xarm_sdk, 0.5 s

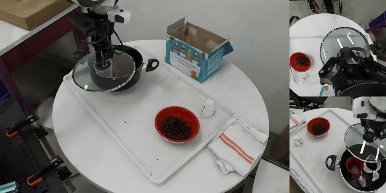R 505 107 196, -19 0 -98, 1 100 0, 45. Camera 197 -524 711, 44 54 -72, 78 -62 2
arm.set_servo_cartesian([505.1, 106.9, 196.4, 179.9, -10.7, 179.2])
arm.set_gripper_position(457)

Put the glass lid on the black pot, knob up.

arm.set_servo_cartesian([567.6, 157.1, 203.2, 180.0, -14.5, 179.5])
arm.set_gripper_position(51)
